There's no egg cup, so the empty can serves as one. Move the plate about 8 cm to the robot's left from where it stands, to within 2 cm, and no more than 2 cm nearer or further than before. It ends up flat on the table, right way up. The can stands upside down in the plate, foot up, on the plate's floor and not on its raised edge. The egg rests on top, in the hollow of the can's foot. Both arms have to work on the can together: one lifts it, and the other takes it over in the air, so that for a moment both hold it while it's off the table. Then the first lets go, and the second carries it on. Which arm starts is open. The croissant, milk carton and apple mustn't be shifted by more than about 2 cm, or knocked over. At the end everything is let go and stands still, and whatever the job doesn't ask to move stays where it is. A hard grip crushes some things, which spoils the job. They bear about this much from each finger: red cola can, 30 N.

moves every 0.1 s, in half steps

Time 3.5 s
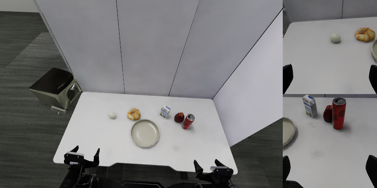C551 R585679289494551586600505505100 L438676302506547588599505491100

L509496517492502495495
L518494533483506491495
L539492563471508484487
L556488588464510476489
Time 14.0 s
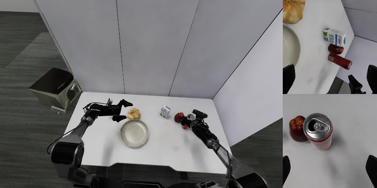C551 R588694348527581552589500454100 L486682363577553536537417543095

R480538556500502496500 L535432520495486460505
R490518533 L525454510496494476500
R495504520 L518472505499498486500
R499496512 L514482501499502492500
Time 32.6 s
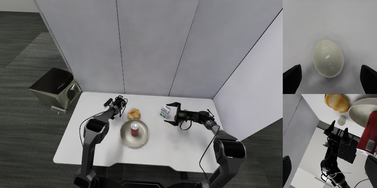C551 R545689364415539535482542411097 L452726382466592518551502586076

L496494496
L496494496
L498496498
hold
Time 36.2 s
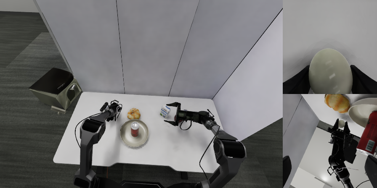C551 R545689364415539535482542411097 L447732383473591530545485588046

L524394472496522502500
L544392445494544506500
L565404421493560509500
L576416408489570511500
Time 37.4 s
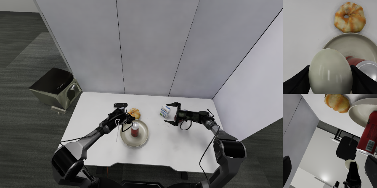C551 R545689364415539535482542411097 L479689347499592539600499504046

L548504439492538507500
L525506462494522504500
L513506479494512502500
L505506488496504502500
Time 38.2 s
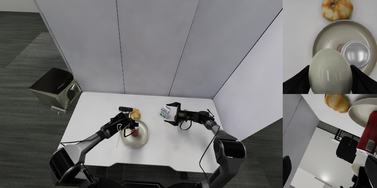C551 R545689364415539535482542411097 L483689341502593537600501492046

L502502496
hold
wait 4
L515506507
L529512512
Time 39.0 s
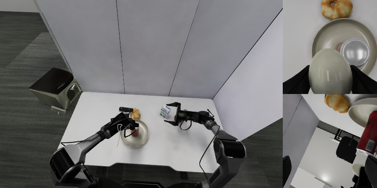C551 R545689364415539535482542411097 L484689341502593536600502491046

L546518521
L550518527
L544514525
L534516524
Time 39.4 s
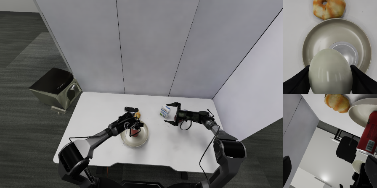C551 R545689364415539535482542411097 L491693343501594534600502491046

L525518520
L523518520
L521514519
L519512519
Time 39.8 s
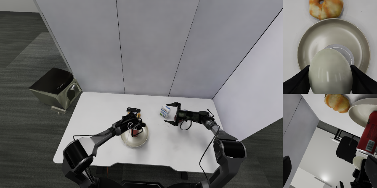C551 R545689364415539535482542411097 L493696344500594534600503491046

L517506517
L513508515
L509510513
L509512513
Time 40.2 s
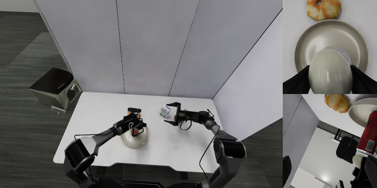C551 R545689364415539535482542411097 L494697345501594535600502491046

L505512510
L503510510
L503508508
L505506510
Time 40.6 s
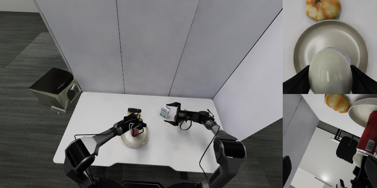C551 R545689364415539535482542411097 L495698345501594535600502491046

L503506508
L503504508
L503502508
L502502504
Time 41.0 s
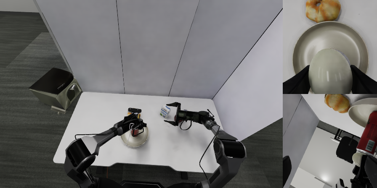C551 R545689364415539535482542411097 L495699346501593536600502491046

hold
hold
hold
hold
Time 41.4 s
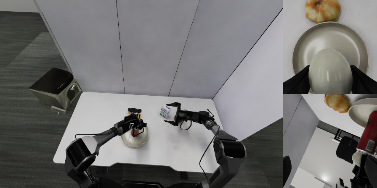C551 R545689364415539535482542411097 L495699346502593536600502491046

L500500500500500500524
L500500500500500500524
L500500500500500500514
hold
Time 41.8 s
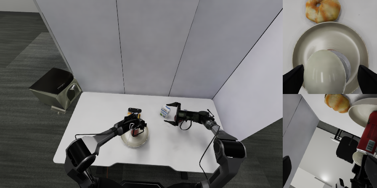C551 R545689364415539535482542411097 L495699346502593536600502491069

hold
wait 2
L499478492
L499458482
L488426465506500500500
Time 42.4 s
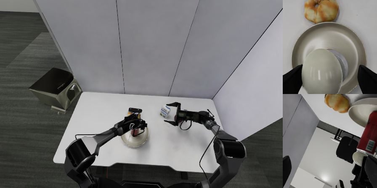C551 R545689364415539535482542411097 L496697345502593537600501490069

L474398450512500499500
L452398443526498496508
L436412440538498497508
L434438450536496497507
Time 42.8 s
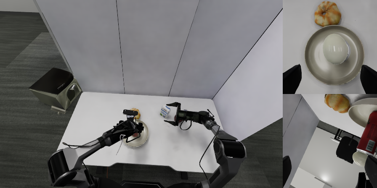C551 R545689364415539535482542411097 L489682335504586550599501490077

L445456464532496498500
L465474480518496499500
L479486491508498499500
L488492497
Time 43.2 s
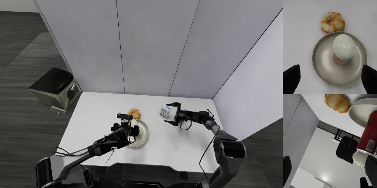C551 R545689364415539535482542411097 L485678332505581559600501490080

L490494497
L490494497
L490496497
L492496499
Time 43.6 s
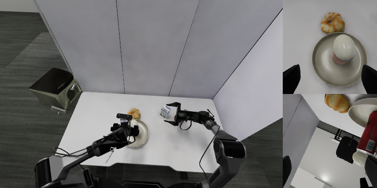C551 R545689364415539535482542411097 L485677332505580559600500490080

L496498498
hold
hold
hold
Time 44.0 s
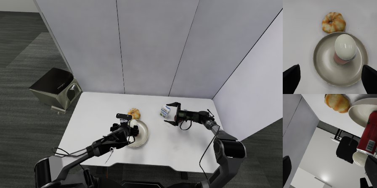C551 R545689364415539535482542411097 L484677332505580559600501491080

hold
hold
hold
hold
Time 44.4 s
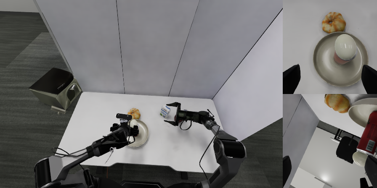C551 R545689364415539535482542411097 L484677332505580559600501491080

hold
hold
hold
hold
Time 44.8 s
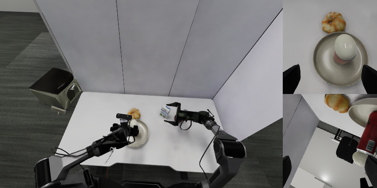C551 R545689364415539535482542411097 L484677332505580559600501491080

hold
hold
hold
hold
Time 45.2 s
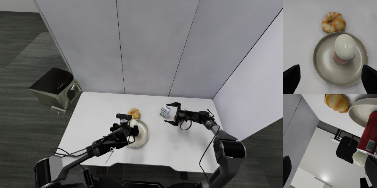C551 R545689364415539535482542411097 L484677332505580559600501491080

done
